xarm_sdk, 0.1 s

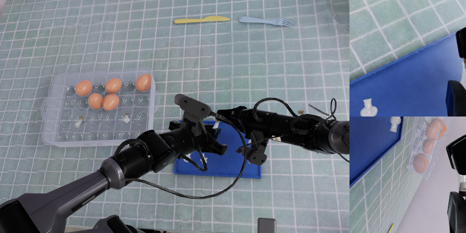R 283 70 116, 34 88 -32, -12 38 92, 6. L 251 92 104, 46 -42 -78, -49 -85 17, 15. Camera -30 7 863, 38 21 -90, 6 -98 -21
right.set_servo_cartesian([283.2, 70.0, 115.7, 109.5, 13.5, 163.4])
right.set_gripper_position(54)
left.set_servo_cartesian([251.4, 92.4, 103.6, 167.6, -37.0, -22.3])
left.set_gripper_position(124)

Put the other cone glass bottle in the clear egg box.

right.set_servo_cartesian([282.8, 70.4, 115.5, 109.1, 13.4, 163.3])
right.set_gripper_position(165)
left.set_servo_cartesian([251.7, 92.0, 104.0, 167.4, -37.4, -22.2])
left.set_gripper_position(74)
